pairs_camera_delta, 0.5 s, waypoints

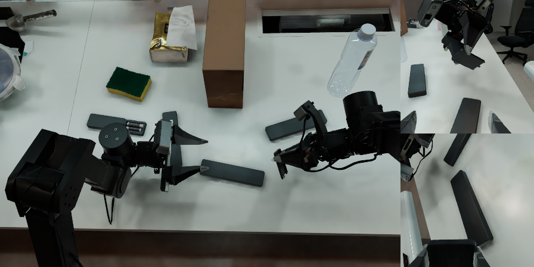R 179 49 815, -83 23 51, 47 -21 86, 37. L 3 46 825, 100 0 -5, -3 89 -46, 56. Camera 864, -6 -43 -90

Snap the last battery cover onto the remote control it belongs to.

R: position x=-111 y=-14 z=-16 rotation rx=+51.7 ry=-30.9 rz=-3.8 grip=-11 | L: position x=+0 y=-1 z=-3 rotation rx=+0.9 ry=+0.5 rz=+0.1 grip=+1
